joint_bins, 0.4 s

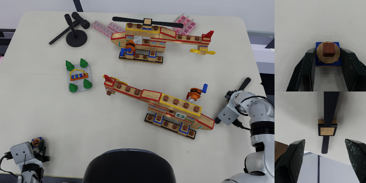R joints -45 -68 32 31 -63 -42 49, 328 -369 53, 35 -34 -87, 67 75 -2, 55. L joints 3 92 -82 -13 -83 -63 28, 170 349 21, 82 26 -50, 30 -95 -1, 31. Camera 63 -5 700, 42 1 -91, 1 -100 0

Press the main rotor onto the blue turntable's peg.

128 128 128 128 128 128 128 174 133 153 125 106 145 110 96 0
